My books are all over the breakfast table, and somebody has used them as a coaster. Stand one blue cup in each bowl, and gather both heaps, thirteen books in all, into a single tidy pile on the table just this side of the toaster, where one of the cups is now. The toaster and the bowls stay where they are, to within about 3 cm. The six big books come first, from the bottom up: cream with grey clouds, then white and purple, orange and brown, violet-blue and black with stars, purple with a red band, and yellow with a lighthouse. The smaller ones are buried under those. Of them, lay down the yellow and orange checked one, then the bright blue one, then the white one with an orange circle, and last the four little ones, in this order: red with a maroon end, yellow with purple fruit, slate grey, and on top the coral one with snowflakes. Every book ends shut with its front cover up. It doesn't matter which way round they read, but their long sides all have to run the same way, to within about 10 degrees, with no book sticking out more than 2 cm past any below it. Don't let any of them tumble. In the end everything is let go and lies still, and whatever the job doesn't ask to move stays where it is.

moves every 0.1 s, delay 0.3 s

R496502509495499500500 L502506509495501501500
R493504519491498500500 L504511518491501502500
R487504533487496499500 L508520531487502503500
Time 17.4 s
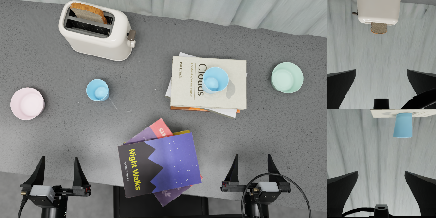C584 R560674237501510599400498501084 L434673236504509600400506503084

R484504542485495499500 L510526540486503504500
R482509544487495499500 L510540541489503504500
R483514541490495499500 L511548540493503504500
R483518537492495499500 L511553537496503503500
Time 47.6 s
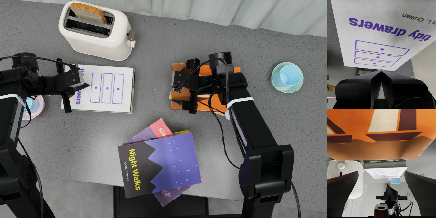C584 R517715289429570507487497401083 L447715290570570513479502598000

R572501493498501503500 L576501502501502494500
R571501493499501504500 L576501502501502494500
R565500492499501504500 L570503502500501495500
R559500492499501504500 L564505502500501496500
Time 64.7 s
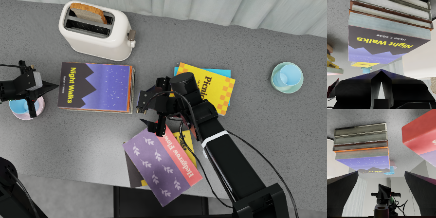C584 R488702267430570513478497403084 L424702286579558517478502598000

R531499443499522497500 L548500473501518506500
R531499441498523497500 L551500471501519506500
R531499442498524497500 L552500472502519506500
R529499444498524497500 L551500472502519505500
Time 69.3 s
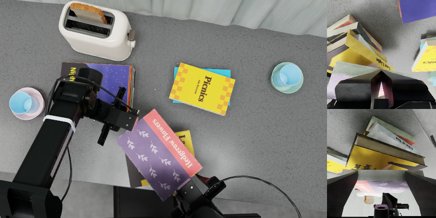C584 R516697216458579544425497434084 L476700259562575477533502594000

R464459569519473514500 L506468506489485480500
R461462567518472514500 L505468509491485479500
R452466564517473515500 L500473510492486478500
R444471560515473515500 L496478511492486477500
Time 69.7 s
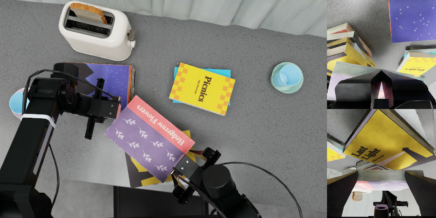C584 R513695234447577535442497419084 L464698267564576489514502599000

R436474556513473516500 L493483512493487477500
R431477551511473517500 L492485513494488478500
R431478543509474517500 L496486512495489478500
R432479536507475517500 L500485512496490478500
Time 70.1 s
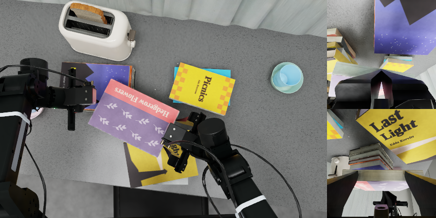C584 R503696256438575525462500408084 L448697276567574505493500600000

R435479529505476517500 L507484512497492477500
R437480524504477517500 L510484512498493477500
R438480518503478517500 L514484511499494477500
R438481513502479518500 L517483511499495477500
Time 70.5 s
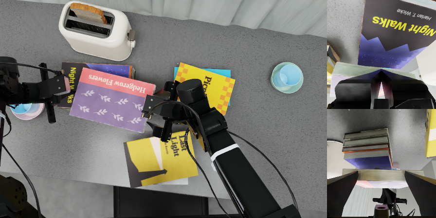C584 R489698273433572515480501402084 L431700284566574516476500597000

R439490509502481518500 L520492512500497477500
R439499506502483518500 L521502513500499477500
R443508499501486516500 L526511511500501478500
R447510494501488516500 L530514508500503479500
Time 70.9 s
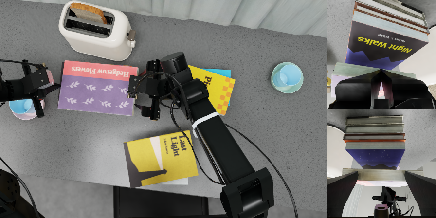C584 R479700285430571507492502400084 L420703289564573524466500594000

R458504491500490514500 L532505505501503481500
R467498489499491512500 L531497502502503483500
R474494488499493510500 L528492501502503486500
R479496489499494508500 L524496500501502488500
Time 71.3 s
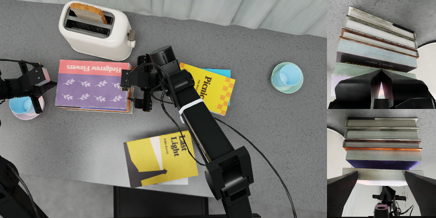C584 R473712290430571505494501400084 L415715291564573524463502593000

R488501492498496505500 L514498501501501491500
R497504494497498503500 L504499502502500494500
R505506495497499502500 L497500502502500496500
R512507495496500501500 L489500503
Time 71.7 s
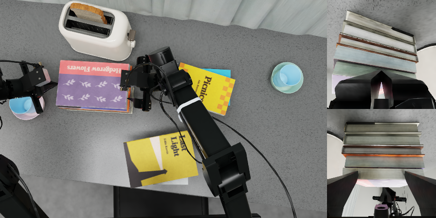C584 R473713290430571505494501400084 L415715291565572524463502593000

R512500495497500501500 L488496502501500499500
R509491496498499502500 L492492501
R501492496498498503500 L498494501
R498499494498498502500
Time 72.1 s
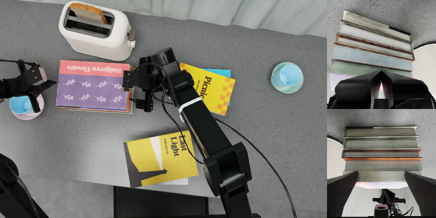C584 R477714290431572504492499400084 L411714292566570526462501593000

R497503494497498502500 L502504499
R497504494497498502500 L502504500
R497503494498498502500 L502504500
R497504495498498502500 L502502500
